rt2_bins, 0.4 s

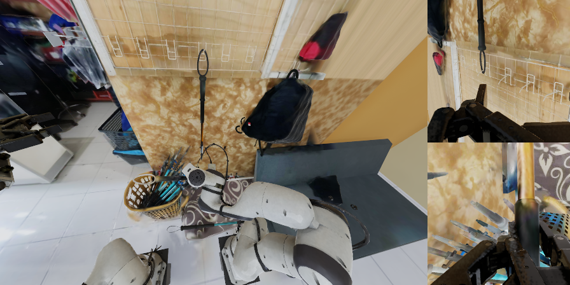R 391 -48 683, 47 -3 -88, -88 8 -47, 27. L 369 386 1189, 65 -76 -5, 76 65 -2, 88. Camera -30 -20 1462, 68 -18 -71, -18 -98 9

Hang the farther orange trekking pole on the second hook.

0 151 148 209 161 91 98 255 128 128 128 128 128 128 0
